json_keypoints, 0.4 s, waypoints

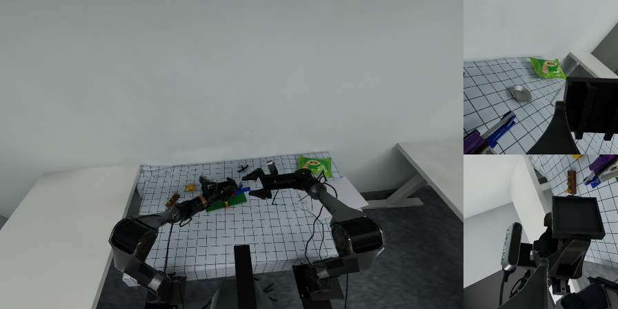R 300 -64 313, 19 88 -43, -38 -34 -86, 73. L 332 11 272, 54 -84 -12, -69 -51 52, 55. Camera -113 7 984, 66 -1 -75, -5 -100 -3
{"right": {"points": [276.7, -169.3, 365.0, 317.7, -47.9, 353.1, 282.3, -79.2, 273.3]}, "left": {"points": [268.0, 111.7, 285.9, 306.4, -8.0, 291.5, 358.2, 30.6, 252.6]}}

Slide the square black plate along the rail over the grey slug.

{"right": {"points": [276.9, -169.4, 364.8, 317.9, -47.8, 353.5, 282.3, -79.3, 272.9]}, "left": {"points": [262.1, 106.7, 287.7, 308.9, -5.1, 286.4, 333.8, 10.7, 269.2]}}
